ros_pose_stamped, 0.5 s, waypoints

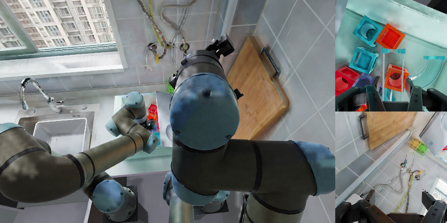R 200 -124 921, 84 -18 -51, -18 79 -58, 88. L 336 84 277, 0 0 -100, -33 94 0, 52. Camera -171 -22 1266, 54 -3 -84, -9 -100 -2
right_pose: {position: {x: 0.1996, y: -0.1238, z: 0.9207}, orientation: {x: -0.228, y: 0.837, z: -0.228, w: 0.441}}
right_gripper: {position: 0.0875}
left_pose: {position: {x: 0.3358, y: 0.0843, z: 0.2768}, orientation: {x: -0.169, y: 0.986, z: 0.000, w: 0.001}}
left_gripper: {position: 0.0520}

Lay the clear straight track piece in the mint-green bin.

right_pose: {position: {x: 0.1999, y: -0.1239, z: 0.9206}, orientation: {x: -0.229, y: 0.838, z: -0.227, w: 0.441}}
right_gripper: {position: 0.0876}
left_pose: {position: {x: 0.3355, y: 0.0865, z: 0.3368}, orientation: {x: -0.167, y: 0.986, z: -0.002, w: -0.001}}
left_gripper: {position: 0.0876}
